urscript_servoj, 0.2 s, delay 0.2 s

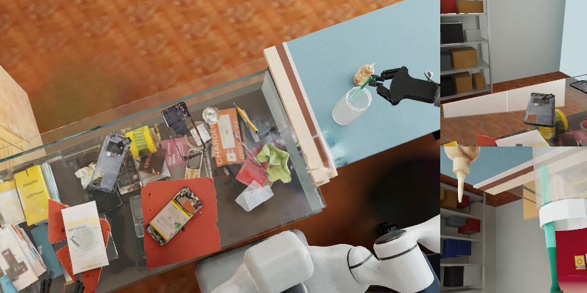R joints 4 57 -60 -55 -46 -95 -71, 371 -361 235, 62 74 -28, -77 64 -1, 10. L joints 29 -80 32 61 61 106 -98, 201 478 117, 85 -40 -34, -42 -91 0, 62. Camera 157 100 1252, 19 -7 -98, -35 -94 0
servoj([0.0698, 0.9972, -1.0392, -0.9635, -0.7995, -1.6645, -1.2346]) # right
rq_move(214) # right
servoj([0.4987, -1.3999, 0.5543, 1.0697, 1.0621, 1.8419, -1.7040]) # left
rq_move(1) # left

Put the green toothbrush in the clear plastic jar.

servoj([0.0684, 1.0976, -1.0214, -0.9682, -0.8850, -1.6682, -1.2871]) # right
rq_move(255) # right
rq_move(0) # left
